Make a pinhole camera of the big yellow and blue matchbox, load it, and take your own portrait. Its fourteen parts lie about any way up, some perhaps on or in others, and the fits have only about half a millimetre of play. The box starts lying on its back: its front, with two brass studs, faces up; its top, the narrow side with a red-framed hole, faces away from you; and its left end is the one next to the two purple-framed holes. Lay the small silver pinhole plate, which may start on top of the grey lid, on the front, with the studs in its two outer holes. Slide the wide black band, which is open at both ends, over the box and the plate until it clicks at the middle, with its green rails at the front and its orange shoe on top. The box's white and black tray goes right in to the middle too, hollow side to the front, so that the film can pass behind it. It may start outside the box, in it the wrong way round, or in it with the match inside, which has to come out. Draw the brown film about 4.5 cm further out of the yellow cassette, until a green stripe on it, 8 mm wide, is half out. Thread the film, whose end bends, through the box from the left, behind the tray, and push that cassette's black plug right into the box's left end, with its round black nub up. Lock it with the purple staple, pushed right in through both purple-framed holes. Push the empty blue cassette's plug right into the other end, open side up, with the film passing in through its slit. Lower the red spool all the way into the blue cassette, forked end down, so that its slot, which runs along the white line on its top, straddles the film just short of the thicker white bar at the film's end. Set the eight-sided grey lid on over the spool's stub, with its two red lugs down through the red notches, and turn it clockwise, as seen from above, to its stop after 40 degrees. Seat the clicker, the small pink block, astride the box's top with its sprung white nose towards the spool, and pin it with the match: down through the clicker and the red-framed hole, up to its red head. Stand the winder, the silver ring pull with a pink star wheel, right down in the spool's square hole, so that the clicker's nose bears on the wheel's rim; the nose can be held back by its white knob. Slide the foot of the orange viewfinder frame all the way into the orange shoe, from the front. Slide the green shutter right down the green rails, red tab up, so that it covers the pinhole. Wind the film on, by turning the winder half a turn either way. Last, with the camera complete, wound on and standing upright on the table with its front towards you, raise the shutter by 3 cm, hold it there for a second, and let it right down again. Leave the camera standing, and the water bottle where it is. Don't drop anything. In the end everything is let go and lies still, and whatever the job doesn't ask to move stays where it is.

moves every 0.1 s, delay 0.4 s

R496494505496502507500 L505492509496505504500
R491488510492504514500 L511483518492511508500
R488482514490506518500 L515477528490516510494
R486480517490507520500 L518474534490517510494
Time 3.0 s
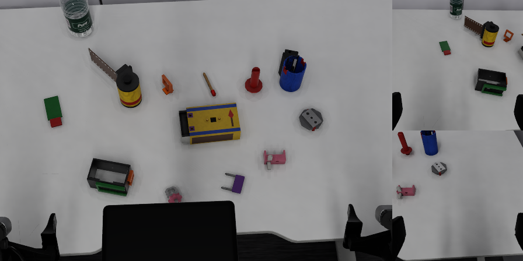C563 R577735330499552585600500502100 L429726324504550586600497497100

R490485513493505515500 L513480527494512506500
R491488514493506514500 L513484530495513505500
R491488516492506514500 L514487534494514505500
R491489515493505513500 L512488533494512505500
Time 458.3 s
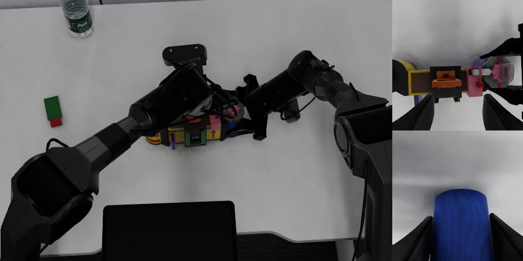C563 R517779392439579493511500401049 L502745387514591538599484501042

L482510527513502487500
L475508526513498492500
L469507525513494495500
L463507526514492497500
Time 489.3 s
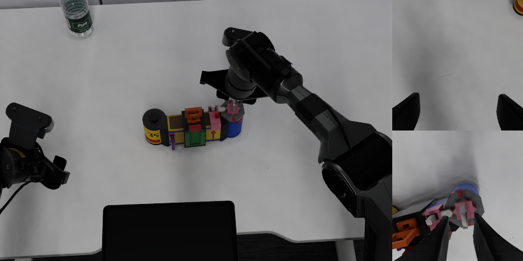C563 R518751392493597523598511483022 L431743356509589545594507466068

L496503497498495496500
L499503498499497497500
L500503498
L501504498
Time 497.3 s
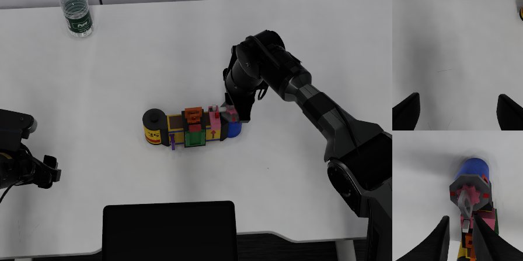C563 R517750392487597520510522403020 L427743354512589545597499478068

R498501500503475497500
R498501500502475497500
R497502500502475497500
R497502499502475497500
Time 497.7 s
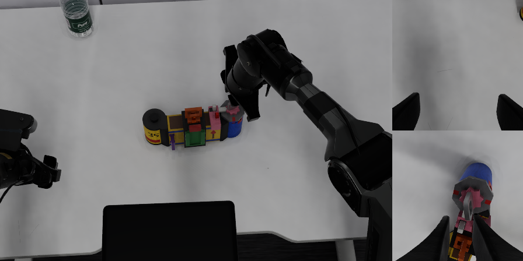C563 R517750393486597521538525411020 L427743354512589545597499478068

R497501499503475497500
R497501499503475498500
R497501499503476498500
R497501499503476498500
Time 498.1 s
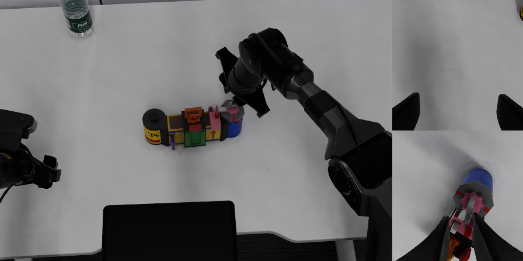C563 R517750393485597520562525425020 L427743354512589545597499478068

R497501499503475497500
R497501499503475497500
R497501499503475497500
R497501499503475498500
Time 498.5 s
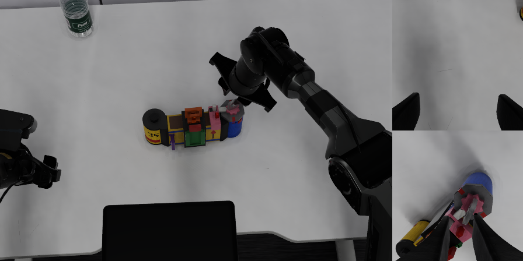C563 R517750393483597519580525445020 L427743354512589545597499478068

R496501500504475498500
R496501500504476498500
R497501499504476498500
R497501499503476498500
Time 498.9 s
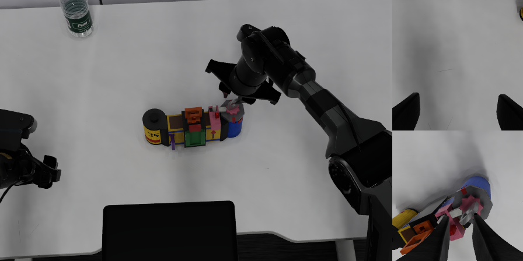C563 R517750393482597518591523467020 L427743354512589545597499478068

R497501499503475498500
R497501499503475498500
R497501499504475498500
R497500499504475499500
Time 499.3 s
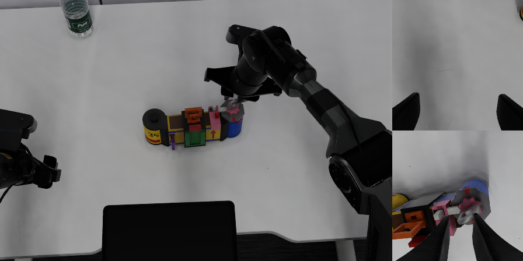C563 R517750393480597517598521496020 L427743354512589545597499478068

R497500499504475499500
R497500499504476499500
R497500499504476498500
R497500499504476498500
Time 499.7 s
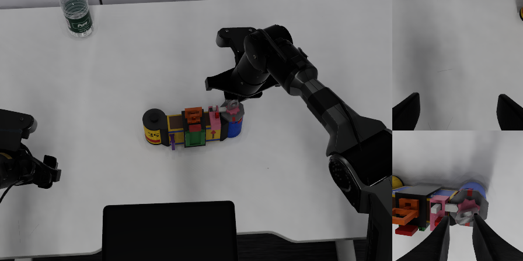C563 R517751392479597515596517524020 L427743354512589545597499478068

R497500499505475499500
R497500499505475499500
R497501499505475499500
R497501499505476499500
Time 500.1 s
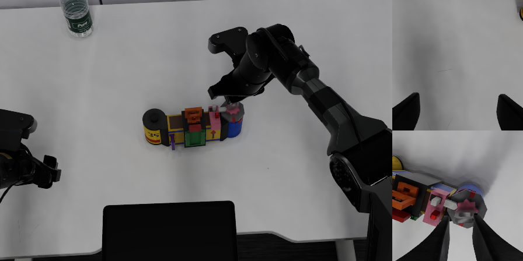C563 R517751392478597514586513549020 L427743354512589545597499478068

R497501499505476499500
R498501499505476499500
R497501499505476499500
R497501500505476499500
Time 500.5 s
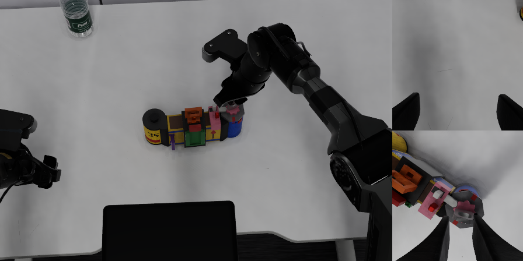C563 R517751392477597512572509569020 L427743354512589545597499478068

R497501500505476499500
R498501500505476499500
R498500500505475499500
R497500500505475500500
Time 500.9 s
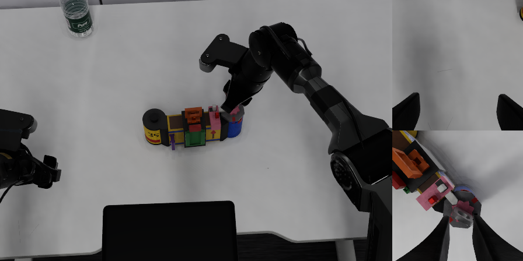C563 R517751392476596511549502587020 L427743354512589545597499478068

R497500500505476500500
R497500500505476500500
R497500500505476499500
R497500500505476499500
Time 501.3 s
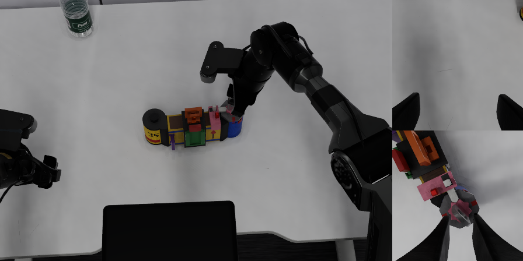C563 R518751392475597509523497597020 L427743354512589545597499478068

R497500500506476500500
R498500500506476500500
R497500500504483501500
R497500499501491501500
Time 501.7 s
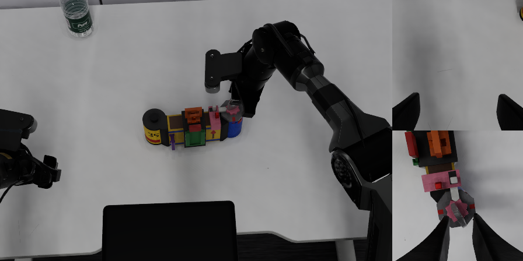C563 R518751392475596508497491600020 L427743354512589545597499478068

R497500499500497501500
R497500499
R497500499
R497500499
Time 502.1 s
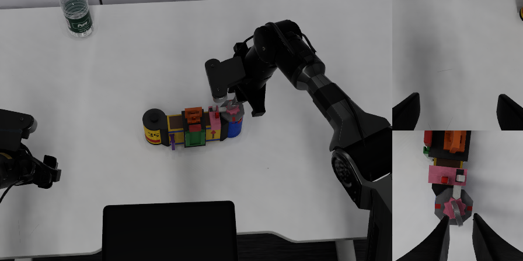C563 R518751392475596507476486596020 L427743354512589545597499478068

R497500499
R497500500
R498501500
hold
hold
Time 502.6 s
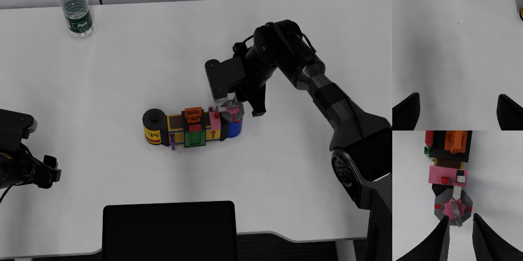C563 R518751392474596507476486596020 L427743354512589545597499478068

hold
R499506500
R499510500
R498511500
R498511501
R497510502
R497510502501499501500
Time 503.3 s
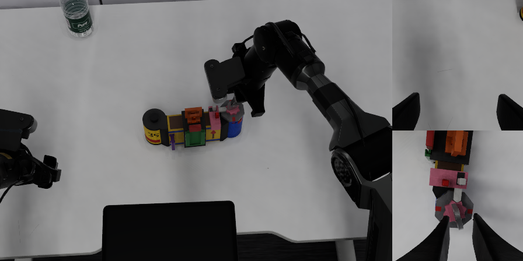C563 R518752392474596506476487596020 L427743354512589545597499478068

R497510502
R497507501501499501488
R498504501501500501488
R499502501501500500495
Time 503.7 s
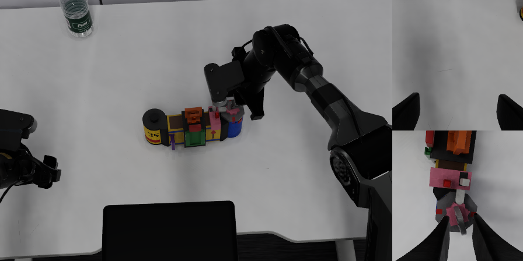C563 R518755392474596506476488596020 L427743354512589545597499478068

R499502501
R499502501
hold
R499501501500508501500
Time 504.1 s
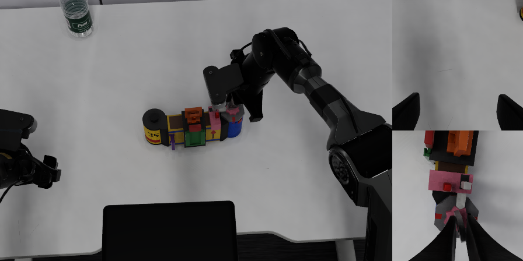C563 R517756392473596506475487596009 L427743354512589545597499478068

R500501501498516501500
R500500501497523502500
R501499502497526501500
R501499502498526501500
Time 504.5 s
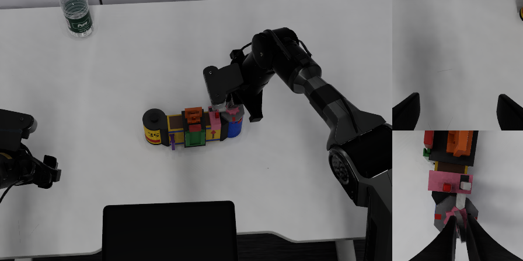C563 R517757392473596506476487596009 L427743354512589545597499478068

R501499502498526501500
R501499502498526502500
R501499502498526502500
R502499502498526502500
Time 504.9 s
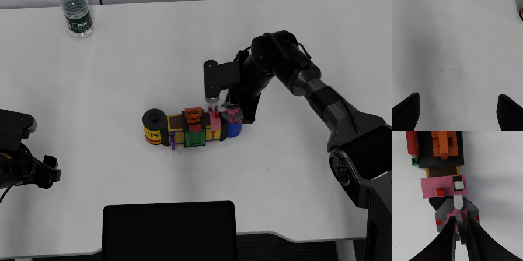C563 R517757392473596509502491600009 L427743354512589545597499478068

R502499502497525502500
R502499501497525502500
R502498501498525501500
R502498501498526501500
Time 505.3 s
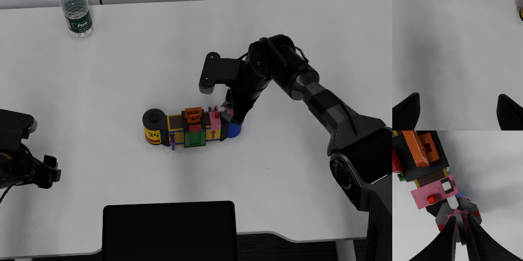C563 R516757392475596514531495595009 L427743354512589545597499478068

R502498501498526502500
R502498501498526502500
R502498501499525502500
R502498501499525502500
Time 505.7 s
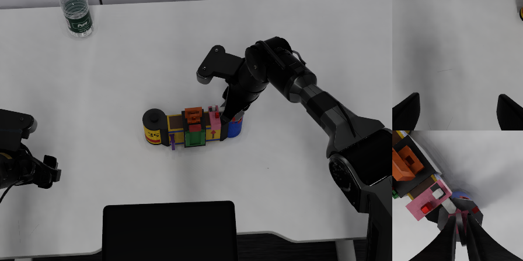C563 R516757392478596517556499583009 L427743354512589545597499478068

R502498501499526503500
R502498500498526503500
R502498500498526503500
R502498500499525503500
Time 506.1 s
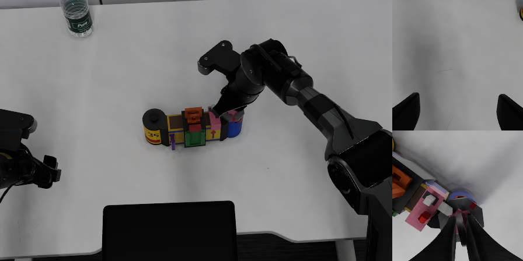C563 R517757393481596520577502564009 L427743354512589545597499478068

R502498500499525502500
R503498500499525502500
R503497499498525502500
R503497499498525503500
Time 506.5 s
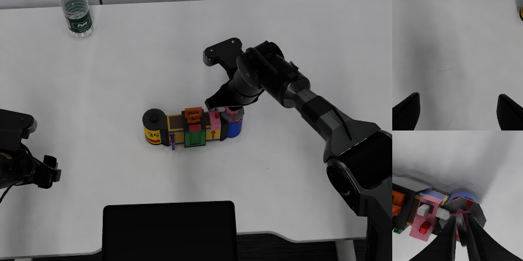C563 R517757393484596523592506539009 L427743354512589545597499478068

R502498499498525503500
R502497499498526502500
R502497499498526502500
R502497499499526502500
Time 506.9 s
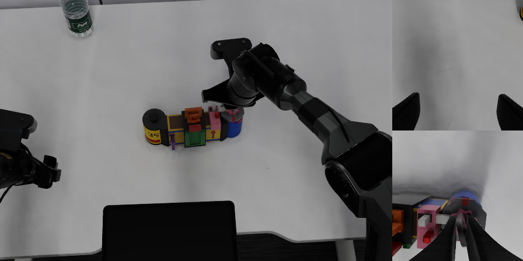C563 R517757393487596525598509516009 L427743354512589545597499478068

R502497500499525503500
R502497500499525503500
R501497500499525503500
R501497500499526502500
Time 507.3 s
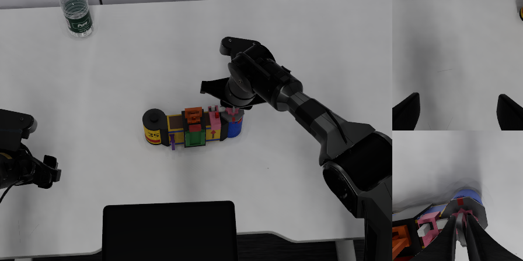C563 R517757393491596526598512487009 L427743354512589545597499478068

R501497499499526502500
R501497499500517501500
R501497499500509500500
R501497500
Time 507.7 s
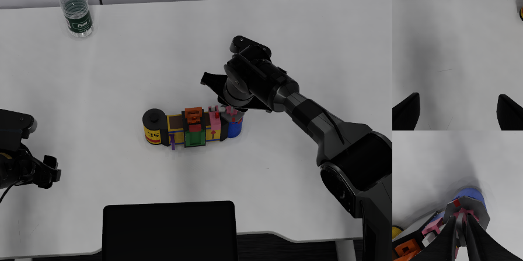C563 R517757393496596527589516457009 L427743354512589545597499478068

R501497500
R500497500
R500497500
R500497500
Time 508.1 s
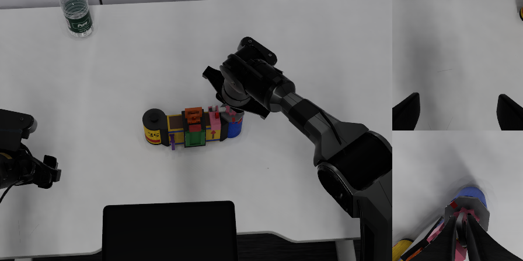C563 R518757393498596527581517444009 L427743354512589545597499478068

R500497500
R500498500
R500498501
hold
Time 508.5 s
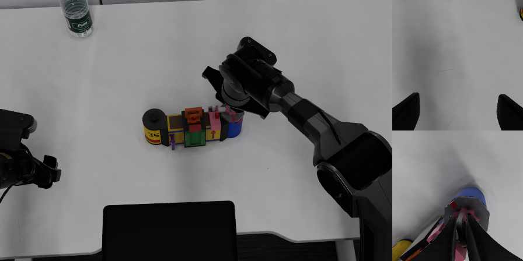C563 R518757393499596527581517444009 L427743354512589545597499478068

hold
hold
R500500500500500500511
R500500500500500500511
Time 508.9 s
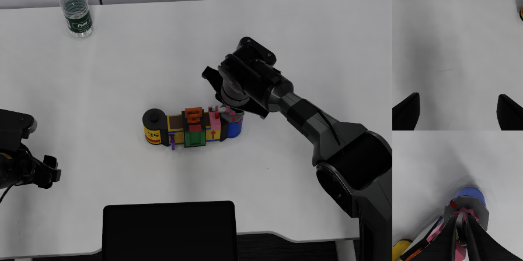C563 R518757393500596527581516444009 L427743354512589545597499478068

R501500500500500500506
hold
hold
hold
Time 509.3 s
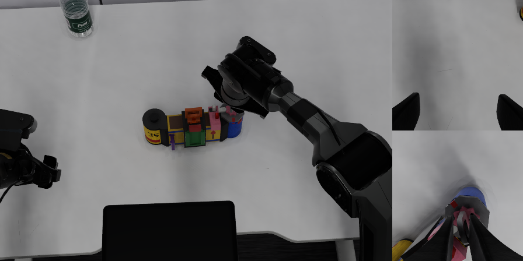C563 R517757393499596527581516444019 L427743354512589545597499478068

R501489497
R501477495
R500479496
R500486497
R500495498
hold
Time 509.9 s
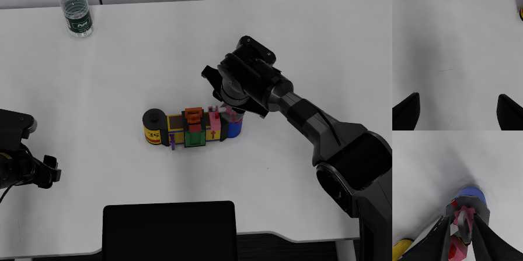C563 R518755393500596527581516444019 L427743354512589545597499478068

hold
hold
R493495495502493498506
R486490491505487495506
